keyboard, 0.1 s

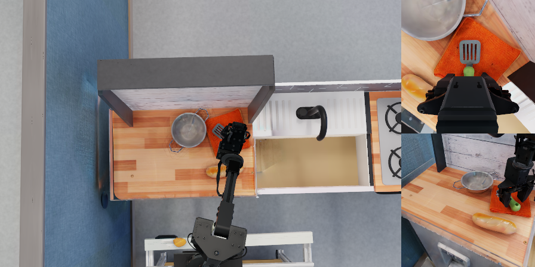R 83 1124 91, 0 100 0, 63 0 77, 41. Camera 1156, 0 100 10, 100 0 0

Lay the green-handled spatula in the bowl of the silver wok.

> f2 x1
